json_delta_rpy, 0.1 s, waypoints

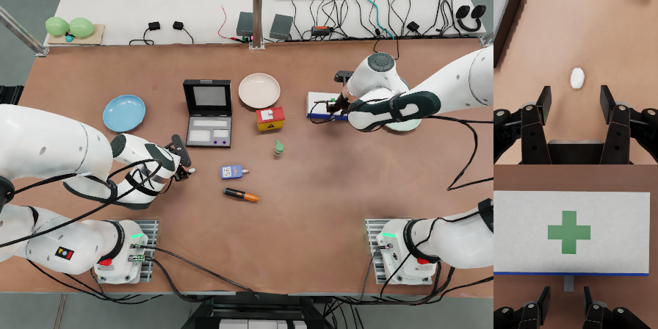R 510 -336 81, 15 -2 -99, -10 -99 0, 42. L 281 306 56, 12 -25 -96, -92 -40 -1, 56. Camera -11 32 940, 33 2 -95, -1 -100 -3

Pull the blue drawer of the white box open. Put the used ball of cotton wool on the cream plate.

{"right": {"position": {"x": 1.4, "y": -0.5, "z": -56.4}, "rotation": {"roll": 0.4, "pitch": 0.8, "yaw": 0.1}}, "left": {"position": {"x": 4.8, "y": -10.8, "z": -36.5}, "rotation": {"roll": 0.7, "pitch": 1.2, "yaw": -0.4}, "grip": 0.63}}
